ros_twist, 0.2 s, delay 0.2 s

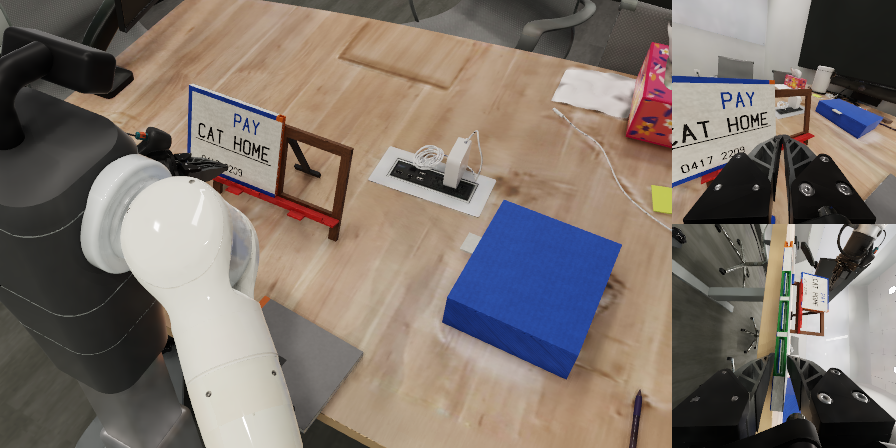R 64 -256 9, 92 36 -13, 12 5 99, 15. L 337 41 175, 77 -56 -30, -54 -83 16, 0. Camera -346 -552 1009, 59 31 -74, 47 -88 0

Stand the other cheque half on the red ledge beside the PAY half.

right_twist: {linear: {x: 0.006, y: -0.013, z: 0.067}, angular: {x: 0.02, y: 0.01, z: 0.00}}
right_gripper: {position: 0.000}
left_twist: {linear: {x: 0.000, y: 0.000, z: 0.000}, angular: {x: 0.00, y: 0.00, z: 0.00}}
left_gripper: {position: 0.000}
